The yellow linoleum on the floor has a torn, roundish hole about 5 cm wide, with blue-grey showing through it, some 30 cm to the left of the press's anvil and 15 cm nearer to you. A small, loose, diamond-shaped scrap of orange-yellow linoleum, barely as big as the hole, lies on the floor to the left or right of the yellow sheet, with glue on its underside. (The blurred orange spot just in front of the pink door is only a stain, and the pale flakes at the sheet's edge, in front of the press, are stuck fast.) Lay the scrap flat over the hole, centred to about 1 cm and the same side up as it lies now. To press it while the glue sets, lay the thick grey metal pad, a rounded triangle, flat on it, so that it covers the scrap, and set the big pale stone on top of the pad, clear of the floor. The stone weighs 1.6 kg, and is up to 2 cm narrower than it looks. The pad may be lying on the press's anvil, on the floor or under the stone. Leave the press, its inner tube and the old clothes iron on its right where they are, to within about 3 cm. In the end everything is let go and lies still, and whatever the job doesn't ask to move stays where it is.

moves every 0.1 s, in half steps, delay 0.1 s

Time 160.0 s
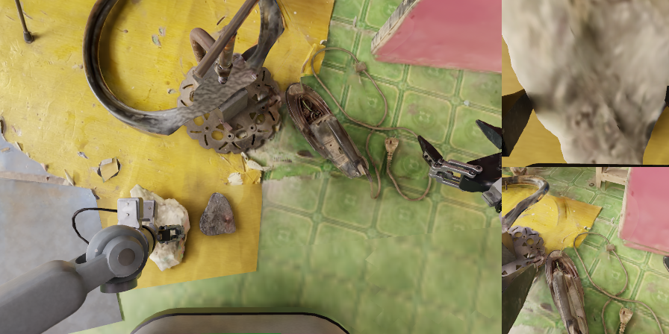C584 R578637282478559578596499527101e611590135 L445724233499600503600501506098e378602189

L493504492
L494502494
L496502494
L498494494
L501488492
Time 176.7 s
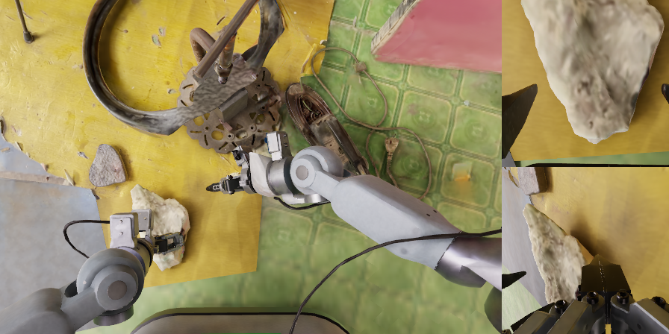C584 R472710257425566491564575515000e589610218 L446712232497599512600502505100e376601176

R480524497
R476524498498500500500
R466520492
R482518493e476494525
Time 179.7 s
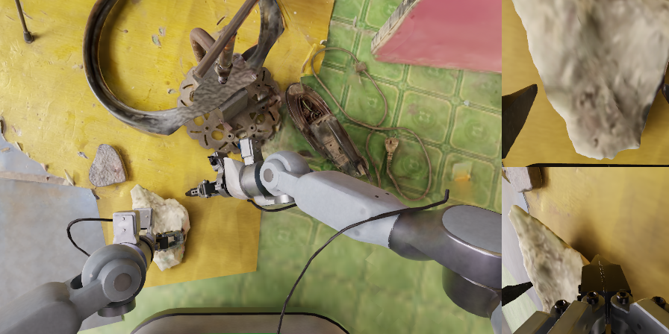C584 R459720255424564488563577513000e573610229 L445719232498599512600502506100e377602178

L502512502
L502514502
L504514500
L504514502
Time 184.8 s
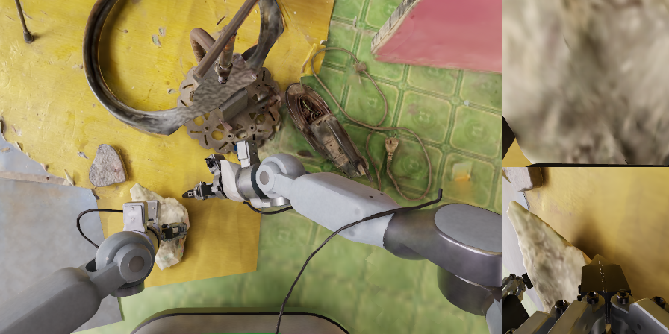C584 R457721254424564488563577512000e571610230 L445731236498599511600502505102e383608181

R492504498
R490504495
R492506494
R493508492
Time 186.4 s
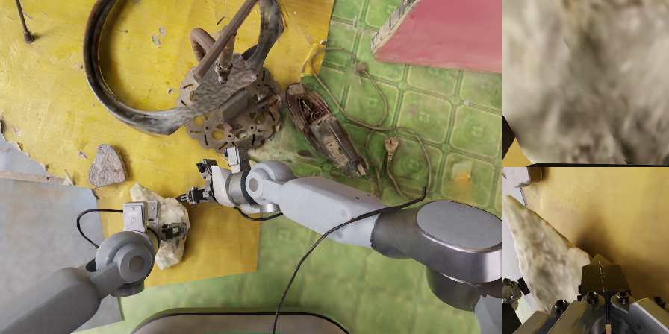C584 R453723251425565489564576513000e567610231 L445731236498599511600502505101e383608181

R500500500500500500500
hold
hold
hold
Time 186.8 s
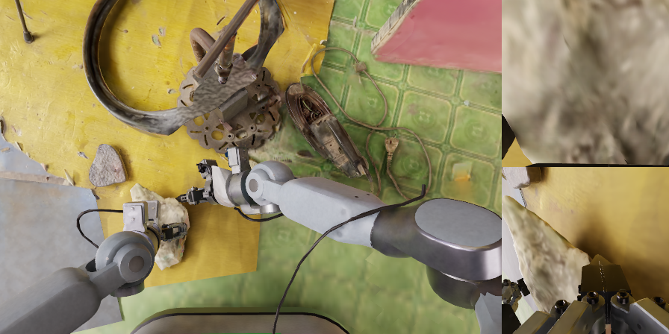C584 R453723251424565490564576512000e567610232 L445731236498599511600502505101e383608181

R497500492
R493500488
R493500488
R491498481
R487498477
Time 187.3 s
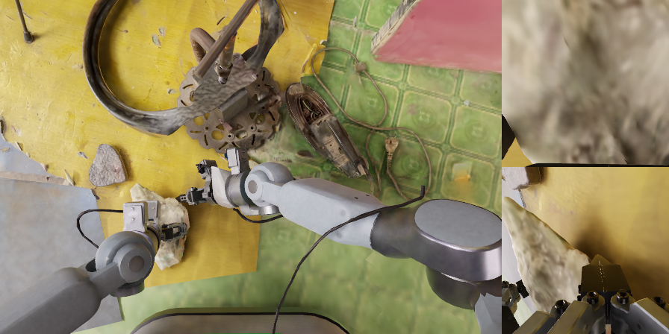C584 R452723252425565491564576513000e567610231 L445731236498599511600502505101e383608181

R488498475
R487496477
R489496477
R489496477
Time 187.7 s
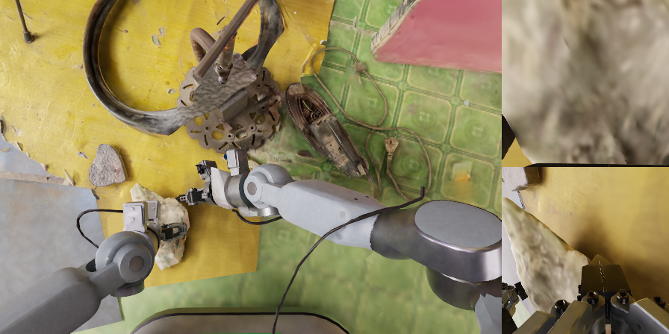C584 R452724252425566492565575513000e567610231 L445731236498599511600502505101e382608181

R489496477
R489496477
R489496477
R489496477
R489496477
R486490469 L500498502504502500490
R482484463 L500496502508504501490
R484472461496496504500 L500488504514510501490
R484462461496496504500 L501480508520514499490
R484456465496496504500 L501476510524516500490
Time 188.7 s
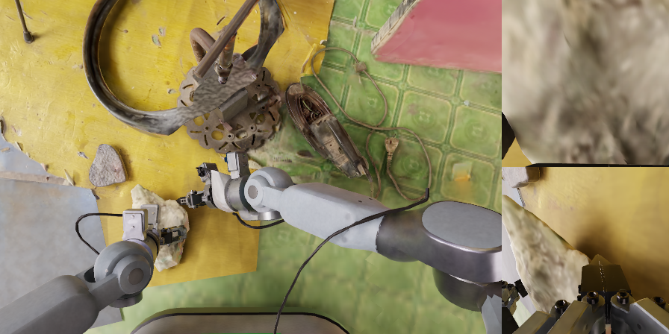C584 R453722250426567492566574512000e570609231 L445730235498598518600502500101e381606179

R486454465496496506500 L503474512524518500490
R486458465496496506500 L505476510522516497490
R486460467498496504500 L507478508522514495490
R484470471498494504500 L505484508514508497490
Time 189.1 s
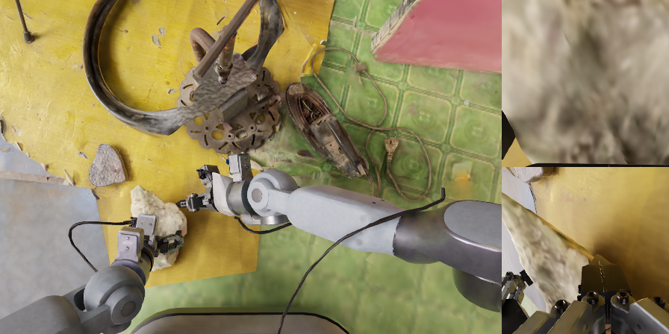C584 R454716248426567492566575512000e575607231 L444726236502594533599502488101e376601177

R482480473496496506500e502506492 L508490506
R483486477496496506500e499508492 L507494508
R484490475496496504500 L507494508
R485492477 L507494510
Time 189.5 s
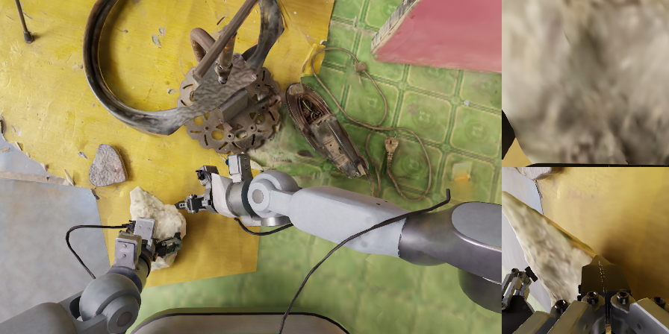C584 R453714248425566492565575512000e577607231 L444725236503593536599502486101e375600176

R485492477 L507494510
R485492477 L507494510
R485492477 L507494510
R488480471 L509484511512508497490
R490468465 L509476511522516495490
R492460461 L510470507526518494490
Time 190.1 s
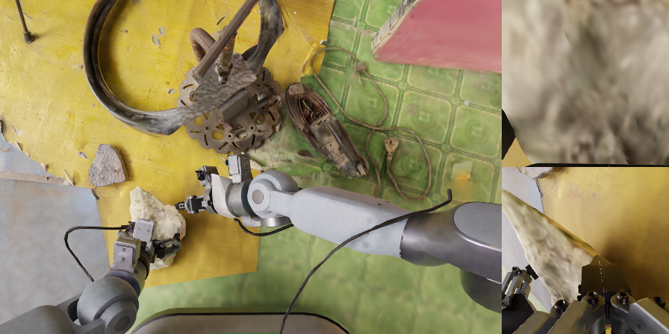C584 R454713247425566492565575512000e578607231 L444724236505591540598502482101e374599175

R490458461 L512468507527518492490
R490460461 L514468505527518490490
R492460461 L514468505527520490490
R492462461 L516470503527520488490
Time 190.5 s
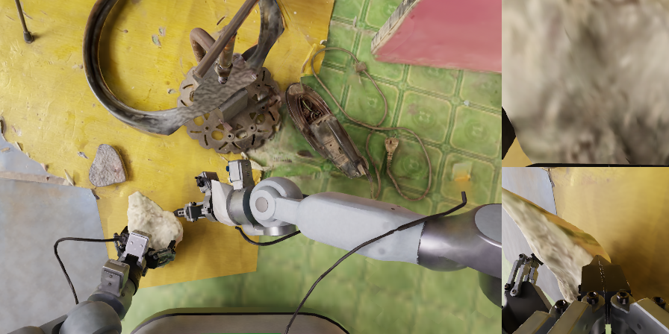C584 R454706243425566491565575512000e583605230 L444720236515583554595503469101e370593173

R490464461e519500487 L516470503525518488490
R488468463e515504485 L514474503523516489490
R488472465 L514476501521514489490
R490482471 L514484503513508491490
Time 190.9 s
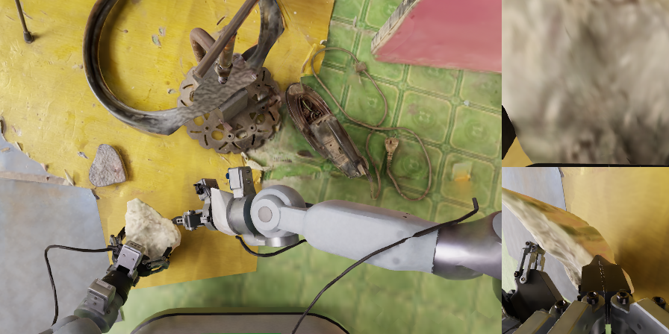C584 R454701239425566491565575512000e586604229 L444716235527572564591503458101e369590172

R489490479 L512488505504504494490
R493494484 L514490507
R493496486 L514490507
R493496486 L513488509
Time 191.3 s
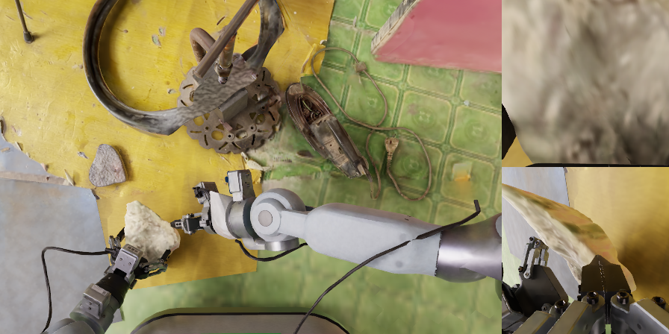C584 R454700237425566491565575512000e587604228 L444715235530570564590502456101e368590171

R493496486 L513488509
R493496486 L513490509
R493496486 L513490509
R499494488 L513488509
R505492490 L513488509
R520488497 L513488509
R532486506 L511488509
R543486517502504502500 L505486508506498496490
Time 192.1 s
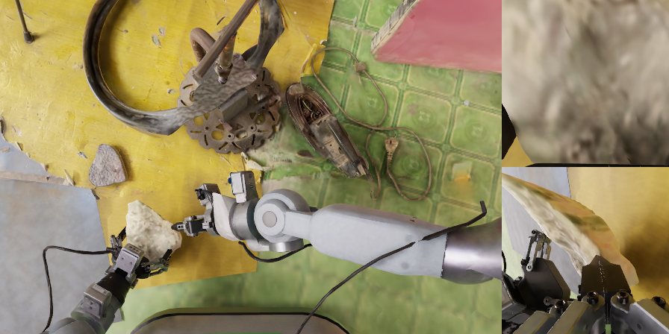C584 R456698236425565489564576512000e590602227 L446714235531570565589501455101e368590171

R547484519502510504500 L498488504506498498490
R553486519500520506500 L496488502506498498490
R555486519499528510500 L498484502506498496490
R555490513499530512500e559500430 L498482504508498497490
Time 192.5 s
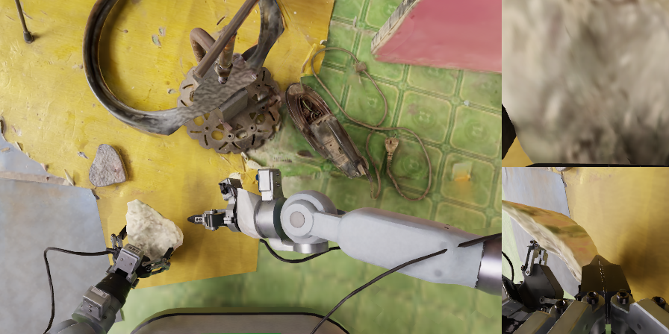C584 R466695241421562498562579506000e599599223 L447711237533566568590501456101e368590171

R551492511499528510500e548502433 L494486502506498498490
R536492508498522508500 L494492500504500498490
R528492508499518508500 L494494500
R526492508500516506500 L494496500
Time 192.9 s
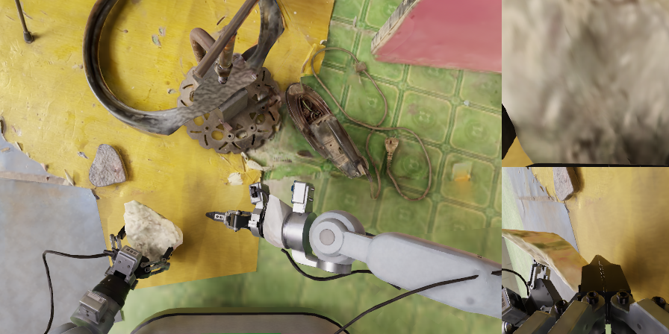C584 R475693244418556513556583494000e608599212 L447708238534562571590500457101e368589170

R526498504498514504500 L494498500
R518494505500510504500 L496498500502498500490
R516496505500508504500 L496498500
R512498505500508504500
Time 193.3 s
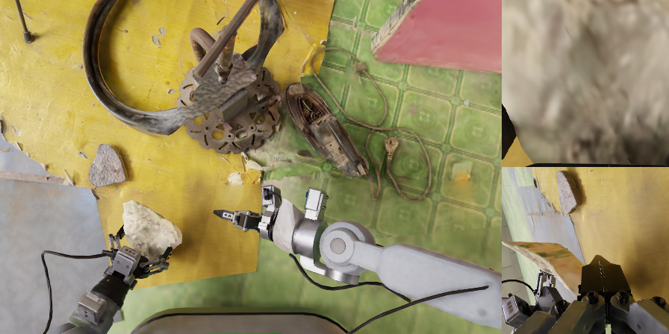C584 R480693245418554520553584489000e611598208 L447708238533561571590501457101e368589170

R512498503500508502500
R516498503500508502500
R516496505500508502500
R510498503
